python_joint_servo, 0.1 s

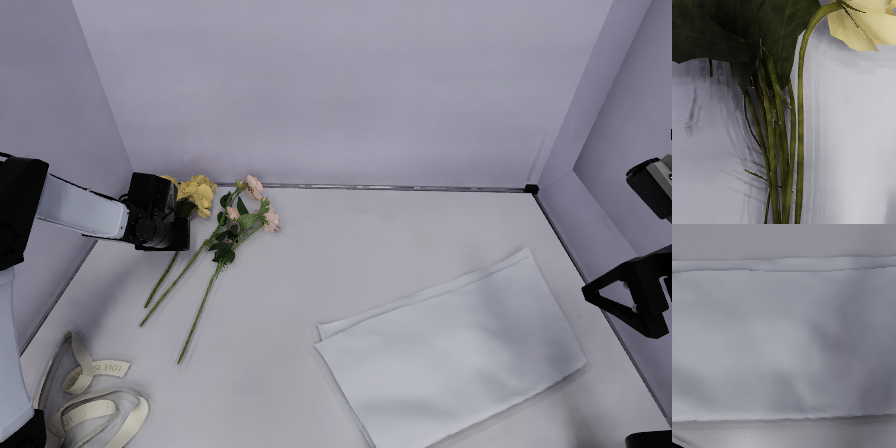R joints 69 50 87 -97 28 36, 121 -303 352, 61 27 -74, 42 -91 1, 95. L joints -8 115 63 3 -9 -10, 491 354 50, 68 6 -73, 7 -100 -1, 47. Camera -165 6 660, 76 -1 -65, 1 -100 2
right.servo_j([1.210, 0.874, 1.520, -1.687, 0.493, 0.633])
right.gripper.move(0.095)
left.servo_j([-0.144, 2.006, 1.105, 0.055, -0.155, -0.172])
left.gripper.move(0.047)

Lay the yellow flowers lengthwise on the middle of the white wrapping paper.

right.servo_j([1.213, 0.879, 1.539, -1.679, 0.509, 0.636])
left.servo_j([-0.133, 2.087, 1.124, 0.138, -0.145, -0.163])
left.gripper.move(0.046)
